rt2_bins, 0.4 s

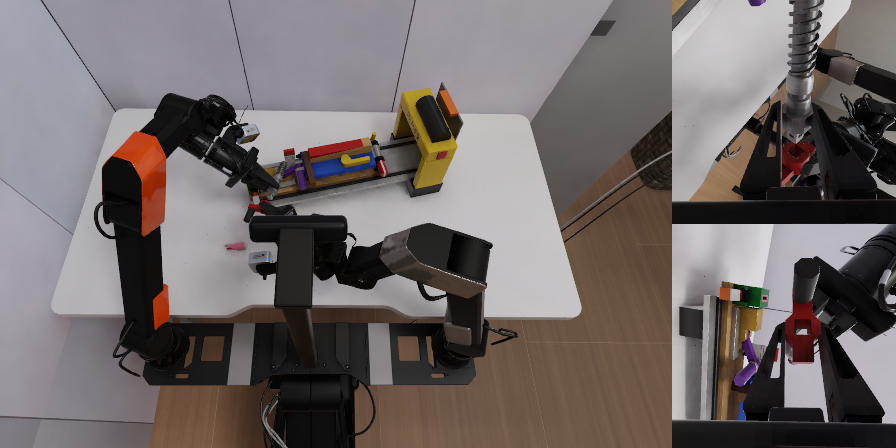R 230 89 171, 72 66 -19, 11 16 98, 24. L 286 80 167, -26 -79 -55, -9 -55 83, 22. Camera -178 -37 896, 46 -2 -89, -1 -100 2

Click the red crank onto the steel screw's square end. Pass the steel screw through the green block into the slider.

0 133 127 128 128 128 128 255 128 128 128 128 128 128 255
